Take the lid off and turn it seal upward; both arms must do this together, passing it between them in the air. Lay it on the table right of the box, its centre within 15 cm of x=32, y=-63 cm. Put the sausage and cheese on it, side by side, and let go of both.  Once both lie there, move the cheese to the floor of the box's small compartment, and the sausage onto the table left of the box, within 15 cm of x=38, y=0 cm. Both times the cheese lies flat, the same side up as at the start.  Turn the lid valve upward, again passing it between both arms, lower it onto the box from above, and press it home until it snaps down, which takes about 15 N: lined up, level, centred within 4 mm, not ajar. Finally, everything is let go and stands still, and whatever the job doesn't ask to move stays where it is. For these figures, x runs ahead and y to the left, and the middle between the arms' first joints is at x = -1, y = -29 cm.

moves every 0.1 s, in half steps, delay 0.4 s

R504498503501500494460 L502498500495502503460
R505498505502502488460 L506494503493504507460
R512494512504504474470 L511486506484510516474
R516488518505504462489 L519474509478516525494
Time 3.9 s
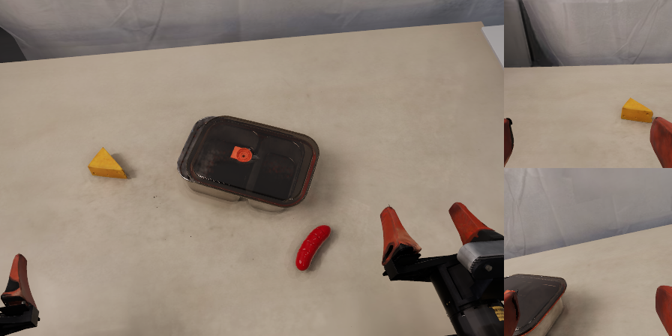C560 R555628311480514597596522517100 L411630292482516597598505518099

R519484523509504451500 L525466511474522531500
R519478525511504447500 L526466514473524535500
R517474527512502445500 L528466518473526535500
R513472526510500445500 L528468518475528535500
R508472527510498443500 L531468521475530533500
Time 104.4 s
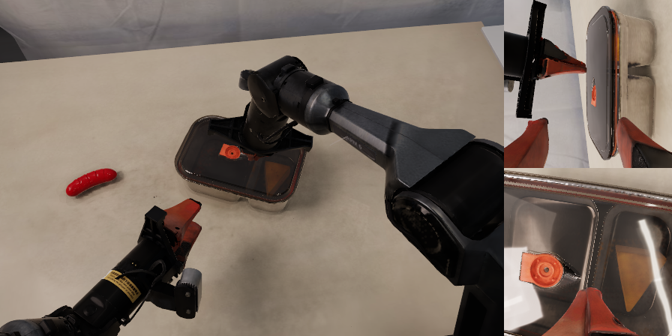C560 R498656350486598516598515491000 L478644316552527581492596474049

R499520508
R499524506
R501526504
R501524504
R501522504
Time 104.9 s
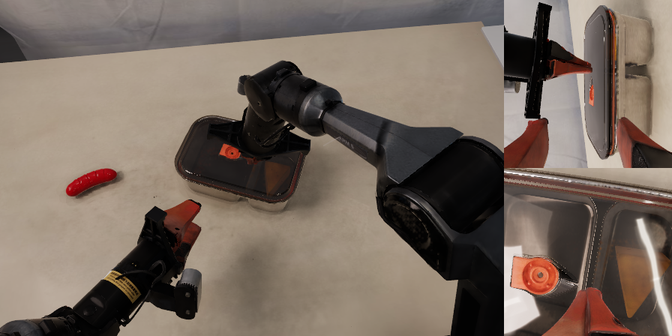C560 R498658350487598515599514490000 L477645316552528581491596473049

R501520504
R501520504
R502520502
R502520502
R501520504
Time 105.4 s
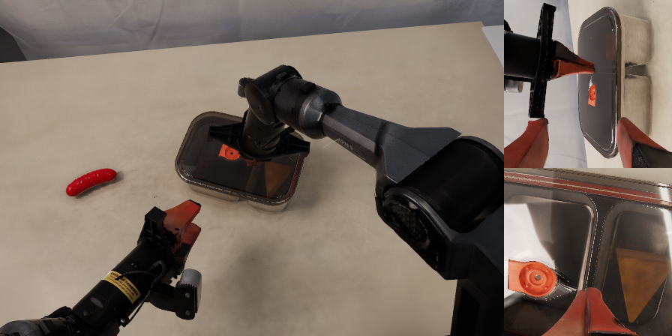C560 R498660350487598516598515490000 L477645316552528581491596473049

R501520504
R502520502
R502518502
R501518504
R501520504
R502520502
R502520502
R502524502
R504530503
R502528502
R502528500
R504528501
R504526501
R504526499
R504526499
R504524501
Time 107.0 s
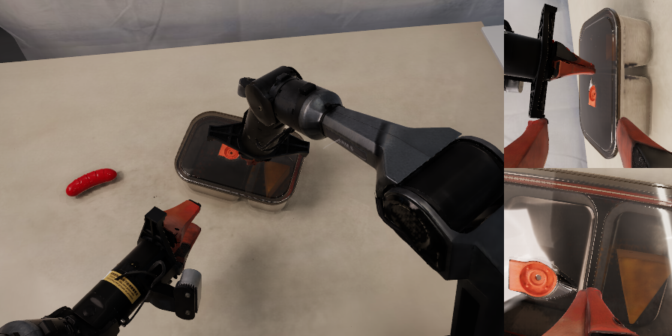C560 R498660350486598517598516491000 L477645316552528581491596473049

R504524501
R504524501
R504524501
R504524501
R504522501
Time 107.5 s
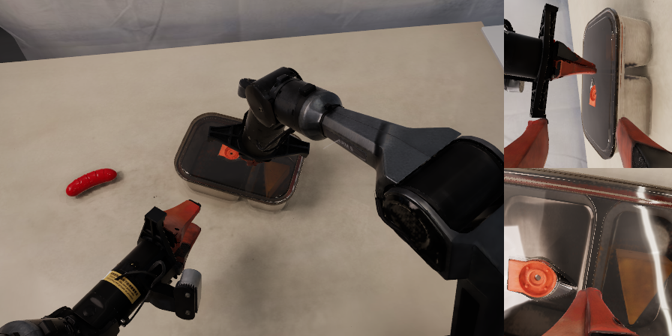C560 R498660350486598517598516491000 L477645316552528581491596473049

R504520501
R504516499
R505516497
R505516497
R505516497
R505516497
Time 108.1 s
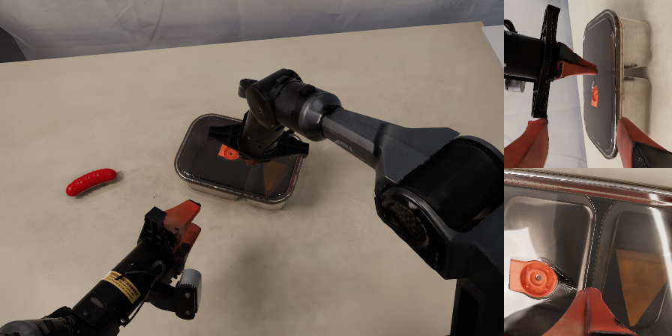C560 R498661351486597518598516490000 L477645316552528581491596473049

R505516497
R505516497
R505516497
R505516497
R505516497
R504502499
R504488499
R516462498498494498540
R529438498500486498540
R549424499506476501540
R561412500513468506529
R571420496517460508516
R576432488519458509506
R551448493515468508500
R547450492519468507500
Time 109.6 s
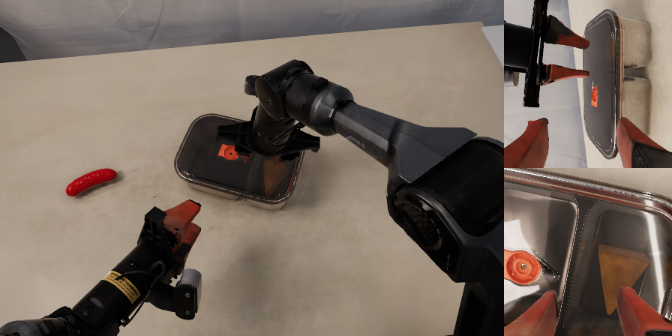C560 R503656350487598516599513497050 L477645316552528581491596473049

R554448489523466507500
R563448484525462506500
R558450486528464504500
R542458490524472503500
R533462493522476503500
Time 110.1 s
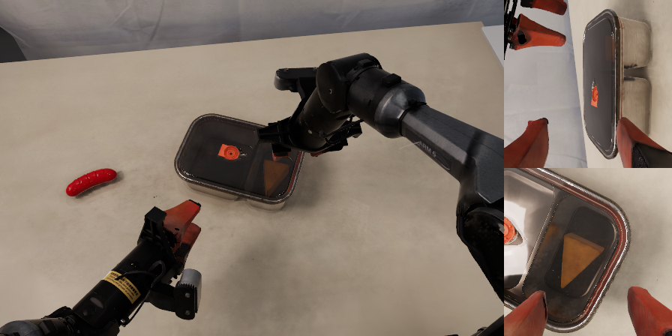C560 R515649347481597518597516519060 L477645316552528581491596473049

R527466494520482503500
R523466495518484502500
R518468499516488504500
R514470500516490504500
R512470500516490504500
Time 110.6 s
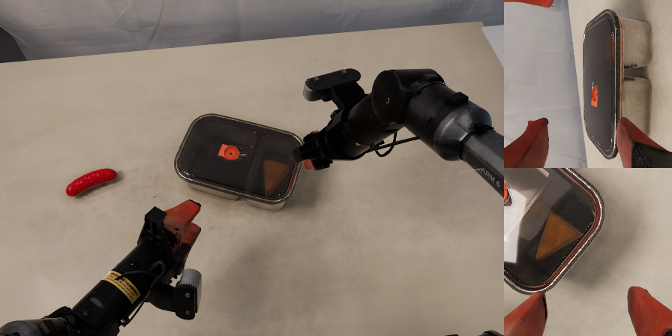C560 R527644342475594524589513543060 L477645316552528581491596473049

R512472498514490502500
R512472500514492502500
R510472501514494502500
R508474501512496504500
R503474505512496504500
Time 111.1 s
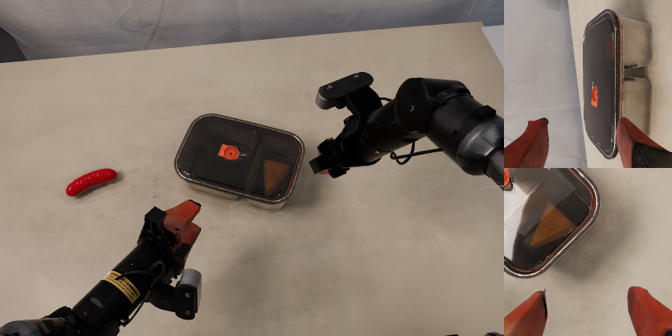C560 R531643340472592527585510552060 L477645316552528581491596473049

R501474506510498503500
R499476506508500503500
R499476506507500505500
R499476508507500505500
R499476506508500503500
